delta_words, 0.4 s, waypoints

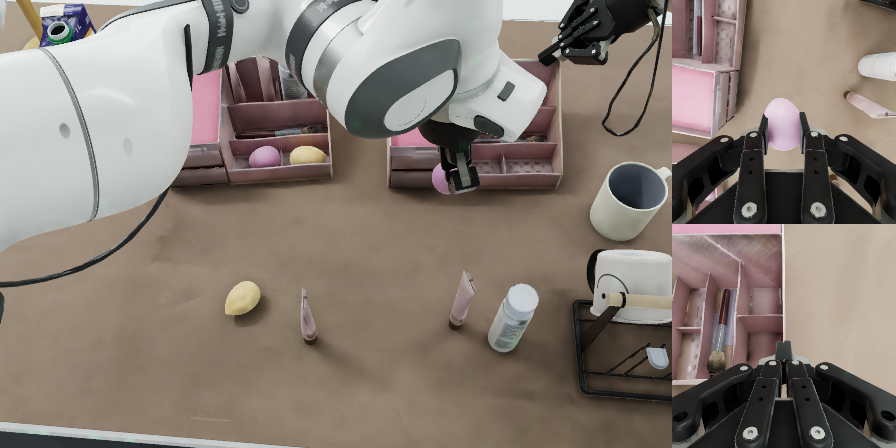R 294 745 721, -64 77 2, 3 0 100, 3. L 117 672 459, 13 99 6, 16 4 -99, 30. Camera 863, -3 86 50, 100 4 0

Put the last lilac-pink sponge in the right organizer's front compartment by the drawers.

R right 0 tipaway 0 close 3 L right 57 down 1 away 98 tipaway 4 cw 7 tipright 2 close 30
